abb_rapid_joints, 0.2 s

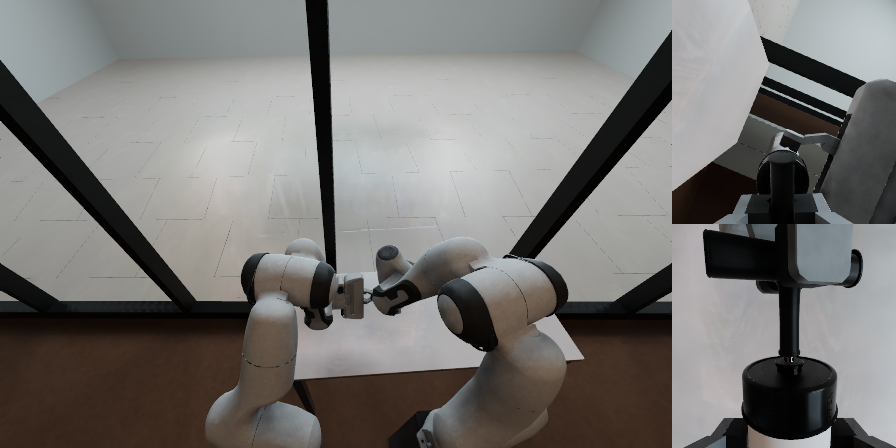R joints 16 11 -1 -144 -20 151 -12, 437 -142 180, 0 -18 -98, 100 1 0, 34. L joints -15 38 0 -129 -105 93 98, 438 -65 179, 1 -100 1, 41 1 91, 10. Camera -88 78 1153, 69 -1 -72, -4 -100 -2
T_ROB_R: MoveAbsJ [16.3,11.4,-1.2,-144.4,-20.3,151.4,-12.3], vmax, fine, tool0;
T_ROB_R: g_MoveTo 34.4;
T_ROB_L: MoveAbsJ [-14.5,37.5,0.3,-129.0,-104.9,92.8,97.5], vmax, fine, tool0;
T_ROB_L: g_MoveTo 10.4;

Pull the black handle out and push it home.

T_ROB_R: g_MoveTo 27.1;
T_ROB_L: MoveAbsJ [-14.8,37.5,-0.2,-128.9,-105.5,93.4,97.1], vmax, fine, tool0;
T_ROB_L: g_MoveTo 50.2;
